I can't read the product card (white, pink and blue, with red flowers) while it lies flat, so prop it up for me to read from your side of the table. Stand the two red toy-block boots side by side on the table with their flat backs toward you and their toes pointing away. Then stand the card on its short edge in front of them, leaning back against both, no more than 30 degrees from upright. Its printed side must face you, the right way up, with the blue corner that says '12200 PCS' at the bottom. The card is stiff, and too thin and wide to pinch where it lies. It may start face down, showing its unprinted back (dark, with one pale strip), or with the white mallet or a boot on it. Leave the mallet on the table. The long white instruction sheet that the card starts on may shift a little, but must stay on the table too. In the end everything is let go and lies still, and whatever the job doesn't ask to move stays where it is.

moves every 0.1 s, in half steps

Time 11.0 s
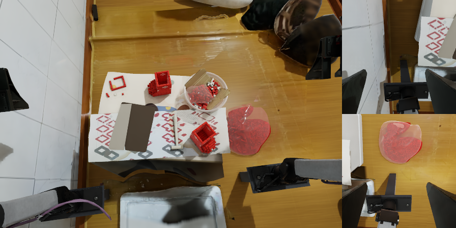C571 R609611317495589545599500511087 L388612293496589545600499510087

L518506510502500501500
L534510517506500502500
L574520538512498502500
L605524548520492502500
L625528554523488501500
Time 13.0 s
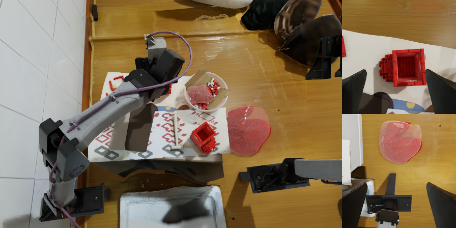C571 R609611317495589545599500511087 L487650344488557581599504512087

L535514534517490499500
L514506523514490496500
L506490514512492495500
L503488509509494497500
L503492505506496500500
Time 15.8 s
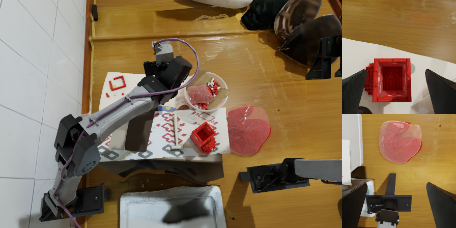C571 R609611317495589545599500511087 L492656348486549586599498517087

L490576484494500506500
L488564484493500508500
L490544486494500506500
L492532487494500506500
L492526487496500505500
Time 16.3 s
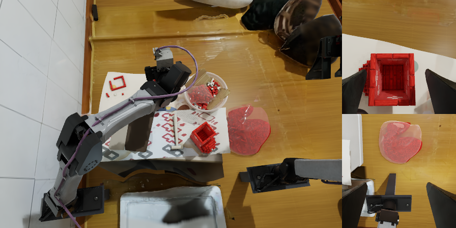C571 R609611317495589545599500511087 L492662348486550586599499517087

L491526489496500505500
L492526487496500505500
L490524486494500506500
L493518489496500505500
L495508494
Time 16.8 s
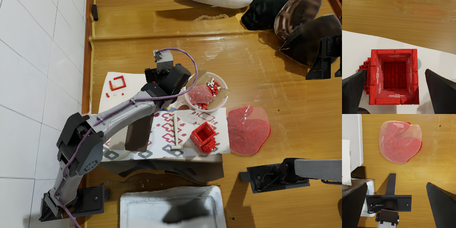C571 R609611317495589545599500511087 L491665346485551585599501517087

L497506497
hold
hold
hold
L500498500500500500460
L500498500500500500460
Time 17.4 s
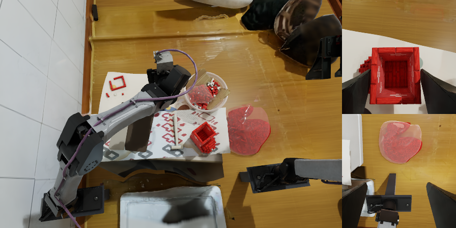C571 R609611317495589545599500511087 L491666346485551585599502517067

L500498500500500500476
L500498500500500500485
L500500500500500500485
L500498500500500500485
L503480503501500496490
L508462507504500495490
L508444507499508496490
L513428506496514499490
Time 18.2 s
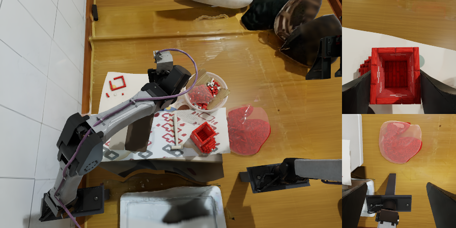C571 R609611317495589545599500511087 L490665345484553583599504516063

L520430504485536502490
L526434504478556504490
L529440503472574502490
L528444498468586502490
L532450491471596499490
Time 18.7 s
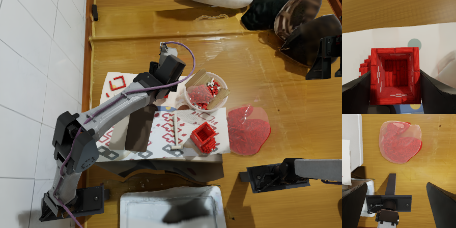C571 R609611317495589545599500511087 L492664343504570572598512482063

L538454485475604494490
L542456480478610489490
L546458475482614484490
L548458473491614476490
L550458474498614468490
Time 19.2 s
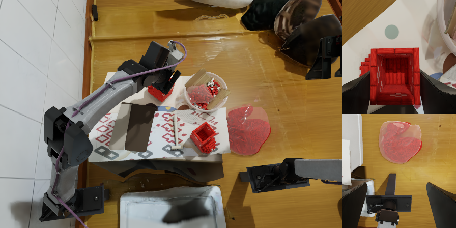C571 R609611317495589545599500511087 L494664340541580544571502430063

L546456479506610462490
L545458478510610455490
L545460478516604449490
L544462480520600443490
L540474481519584445490
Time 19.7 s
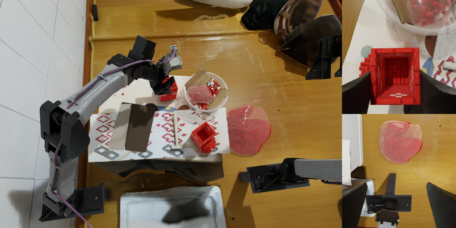C571 R609611317495589545599500511087 L499664336574567511520493402063

L535482484519568452490
L527492488514546462490
L518500489508530473490
L509500490504520480490
L502500492500514485490
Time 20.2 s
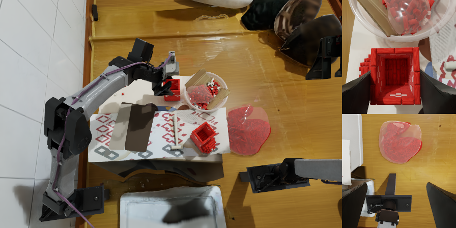C571 R609611317495589545599500511087 L503665335583555499499500400063

L499500496498510487490
L499498496497508489490
L499500496497508491490
L497498495497508491490
L497498495497508491490
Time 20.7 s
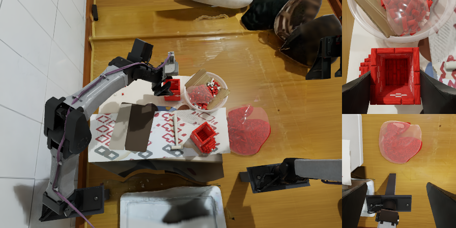C571 R609611317495589545599500511087 L503665335585553497497500400063

L499498496496506492490
L501500496497504495490
L501502496
L503502497
L503502497
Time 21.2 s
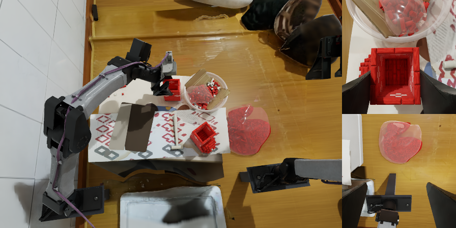C571 R609611317495589545599500511087 L503665335586551495495499400063

hold
hold
L501502498500500500525
L500502500500500500525
L500502500500500500519
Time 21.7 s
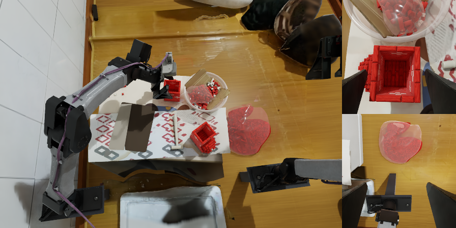C571 R609611317495589545599500511087 L503666334586550494494498400086

L499496502
L499494504
L499494504
L499494504
L502476507504498499500
L505458512507498498500
L505436512507498498500
L506412514509498497500
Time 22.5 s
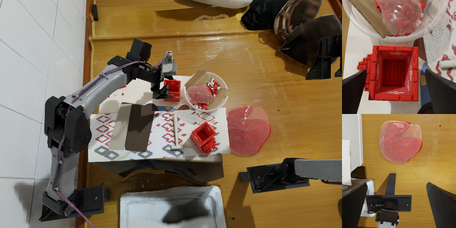C571 R609611317495589545599500511087 L503663334586551493494497400086

L507398511509498497500
L507394504509496499500
L519384485506490506500
L531376468504482514500
L545368449502476520500
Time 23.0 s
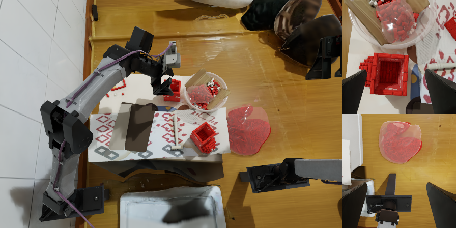C571 R609611317495589545599500511087 L504652330582557494498492400086

L553360439504472522500
L543382451507470517500
L534414467511468512500
L527466462507462511500
L527488454505458510500
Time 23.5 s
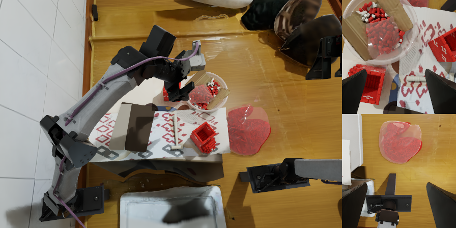C571 R609611317495589545599500511087 L515641320576565506513494401086

L537504423502448513500
L548510408502442513500
L552514401504434514500
L550516407505428512500
L532504439506434508500
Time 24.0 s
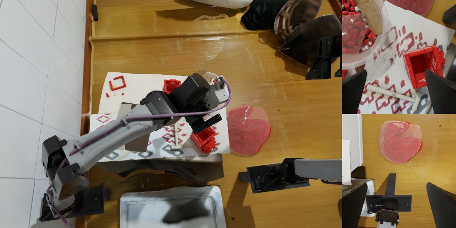C571 R609611317495589545599500511087 L529651296564573524539496408086

L517490467509442505500
L500474500510456501500
L490472518509468499500
L490472518508480496500
L493472515508486496500
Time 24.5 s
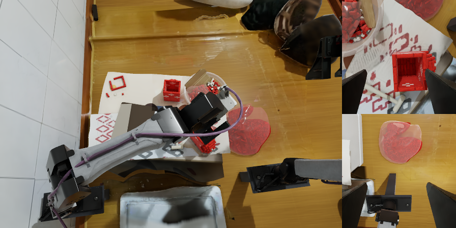C571 R609611317495589545599500511087 L531652293557574536554499416086

L494472511507490498500
L495472509507492498500
L496472507505494497500
L498474506506496495500
L501474503504498495500
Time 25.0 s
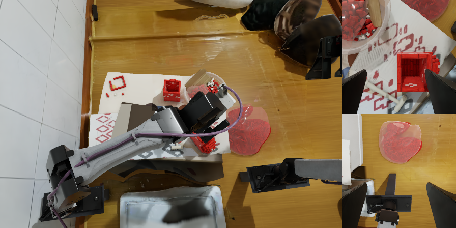C571 R609611317495589545599500511087 L530652294555574540558501418086

L501474503
L502482501
L504490501
L504494501
L504496499
L504496499
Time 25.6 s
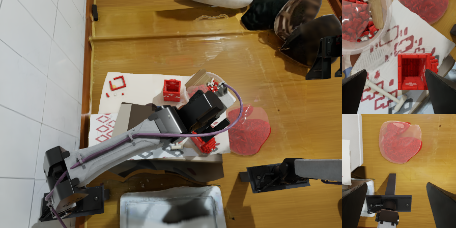C571 R609611317495589545599500511087 L530649294556572541558501419086

L502498501
hold
hold
hold
L503500499500502500460
L503500499500502500460
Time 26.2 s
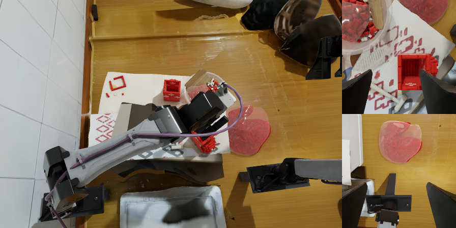C571 R609611317495589545599500511087 L530649294556572541558501419059

L503500499500502500464
L500502500500500500487
L500502500500500500492
hold
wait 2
L500508500
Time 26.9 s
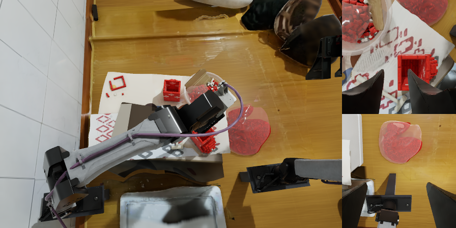C571 R609611317495589545599500511087 L531648295557572541558500419035

L499516497
L497534497
L492556493
L486576491497500510500
L485582489497500510500
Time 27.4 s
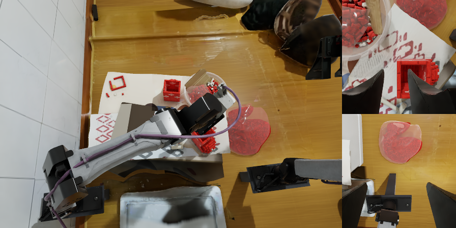C571 R609611317495589545599500511087 L532652295559569542558500419035

L485582489495500509500
L484586484494500511500
L486574485495502509500
L486568485495502509500
L486558485494502511500
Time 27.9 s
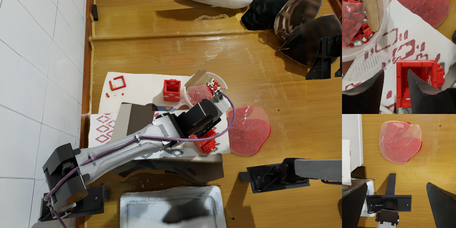C571 R609611317495589545599500511087 L532660295559568542558500419035

L485548487494500511500
L487544488494500511500
L487544488494500511500
L487544488494500511500
L489544488494502511500
L489542488494502511500
L490536491495500509500
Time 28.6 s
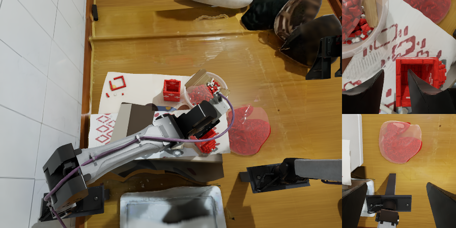C571 R609611317495589545599500511087 L531662294558570541558500419035

L494530494498500506500
L497522497
L500510500
L503500503
L503496503
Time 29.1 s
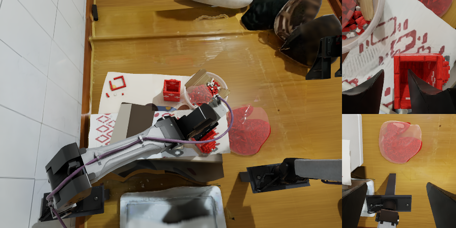C571 R609611317495589545599500511087 L530666293556572540558501418035

L501496503
hold
hold
L499498502500500500466
L499498502500500500466
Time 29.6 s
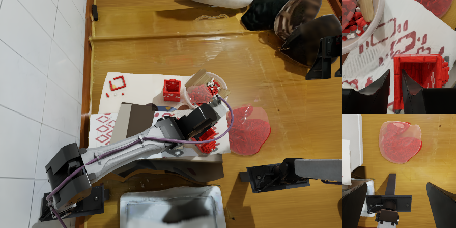C571 R609611317495589545599500511087 L530666293557572540558500418012

L499498502500500500484
L499498502500500500493
L499498502500500500493
L499498502500500500493
L505480506501500498493
L510460507503500497493
L505442510504490495493
L504426514505482491493
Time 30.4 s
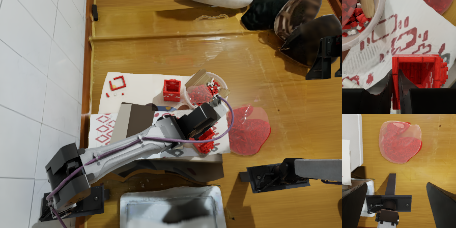C571 R609611317495589545599500511087 L529665293554574540559501419008

L491430522506456489493
L480432525506436487493
L468438528507416485493
L457442537509404484493
L450446545513398485493
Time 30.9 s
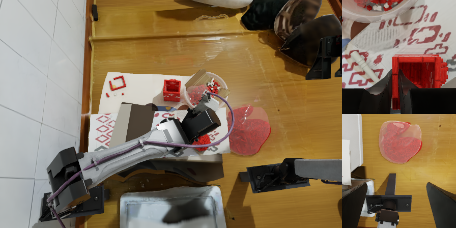C571 R609611317495589545599500511087 L520664294530577556585505447008

L451452548516396484493
L472470542517412480493
L485488533517430480493
L499498523514454481493
L505504518513472485493
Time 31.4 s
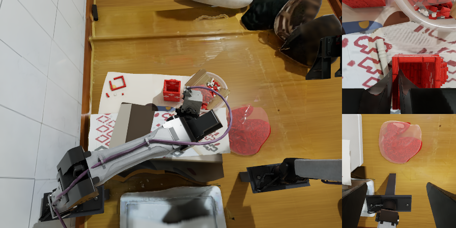C571 R609611317495589545599500511087 L513664298504574567599505488008

L505504516509482490493
L503506511508488494493
L500502508505492497493
L498502508505494497493
L498502506504494499493
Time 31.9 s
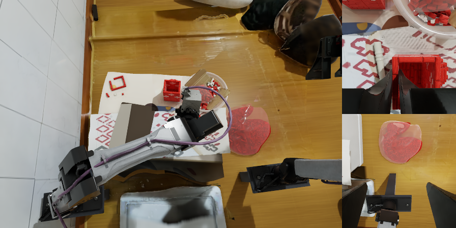C571 R609611317495589545599500511087 L513665299504573568600502492008

L498502506504494499493
L496500505504494499493
L496500505504496499493
L497500503
L497500503
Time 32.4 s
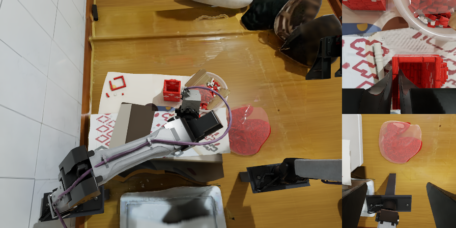C571 R609611317495589545599500511087 L513665299504572569600501494008

hold
hold
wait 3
L497498501499500502527
L498498499499500502527
L501498498500500500521
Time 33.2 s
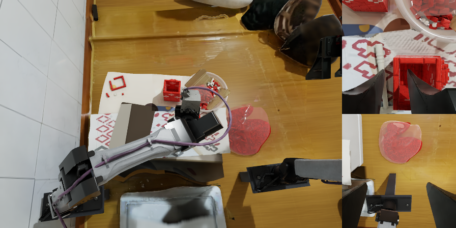C571 R609611317495589545599500511087 L513665300502571571600502495033

L503500497
L503500497
hold
L503500497
L508484500
L514468502500502494500
L522442505501502490500
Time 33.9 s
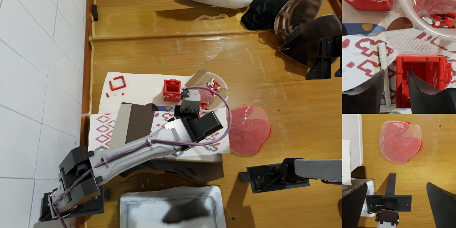C571 R609611317495589545599500511087 L512664299501572570600504495034

L522424505504500489500
L520414504501502490500
L517416505500504492500
L519432506493518496500
L523454505485534502500
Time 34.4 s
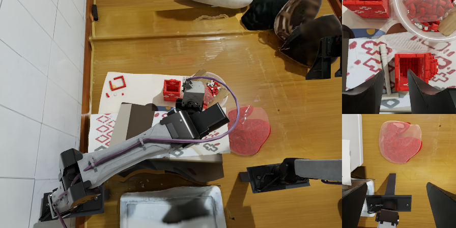C571 R609611317495589545599500511087 L514650299505573569600502491034

L523480505474554509500
L522496509469570513500
L523504507469584511500
L529504503472594508500
L534498498479598502500
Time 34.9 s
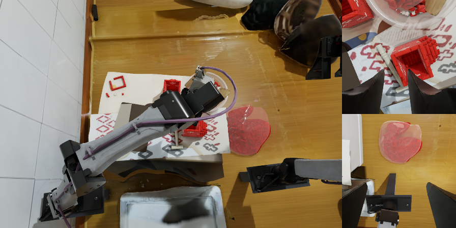C571 R609611317495589545599500511087 L516650301523585548587504452034

L537494497483602495500
L537490497489602488500
L539486502493604481500
L539484502501602475500
L540484500505602470500
